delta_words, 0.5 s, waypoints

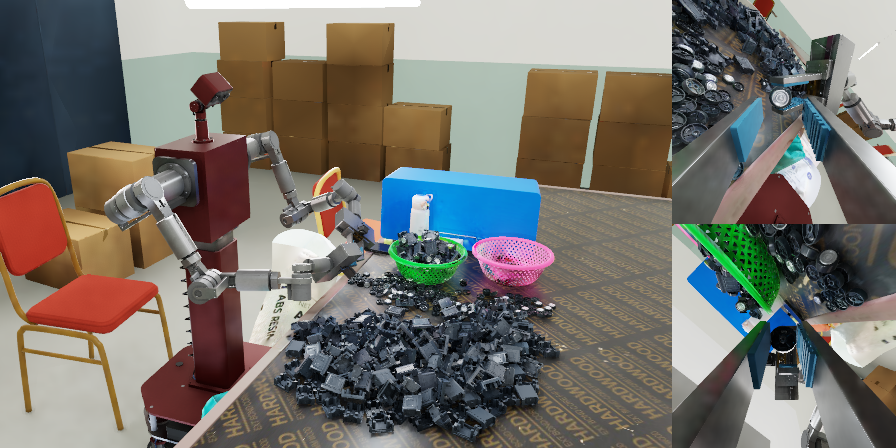R 64 752 1730, 53 27 80, -68 70 21, 23. L 63 744 1776, -1 28 -96, -73 -65 -18, 36. Camera 863, 0 34 94, 100 0 0

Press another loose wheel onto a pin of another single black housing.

R close 23 L right 6 down 1 near 13 tipaway 0 open 1
